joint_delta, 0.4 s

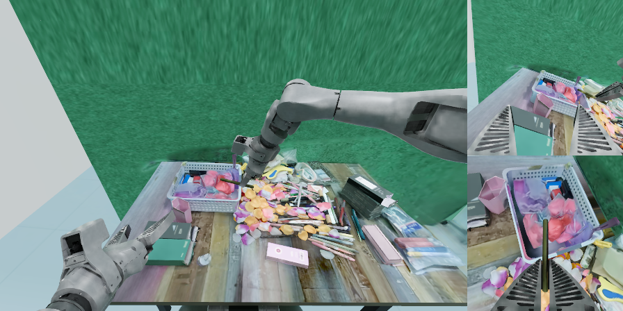R joints 14 -33 -88 -96 59 -66 17, 447 -4 146, 27 28 -92, 93 -34 17, 11. L joints 142 -16 -9 -167 -17 31 -11, 207 256 214, 92 -1 -39, 12 -95 30, 119. Base. Camera -117 25 638, 84 1 -54, 1 -100 0

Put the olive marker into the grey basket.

R546700414762370662686495 B500500500
